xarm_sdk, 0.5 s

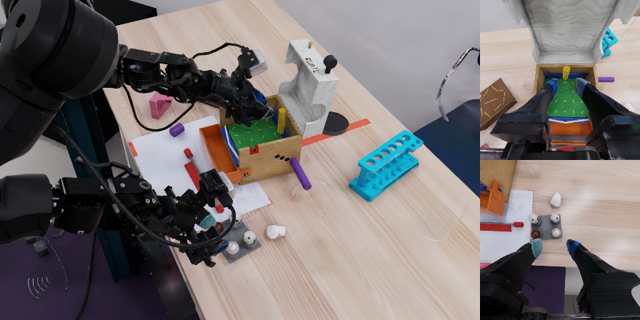R 151 -197 80, 61 4 -79, 6 -100 0, 42. L 347 6 135, 81 -9 -58, -13 -99 -1, 29. Camera -18 -644 771, 29 62 -73, 91 -43 0
right.set_servo_cartesian([150.6, -197.4, 79.6, -179.9, -37.6, 3.1])
right.set_gripper_position(375)
left.set_servo_cartesian([346.8, 5.7, 134.8, -178.6, -54.8, -8.3])
left.set_gripper_position(264)

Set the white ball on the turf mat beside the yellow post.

right.set_servo_cartesian([154.2, -195.9, 53.0, -180.2, -35.4, 0.2])
right.set_gripper_position(372)
left.set_servo_cartesian([346.2, 4.5, 135.5, -178.8, -54.8, -8.2])
left.set_gripper_position(274)
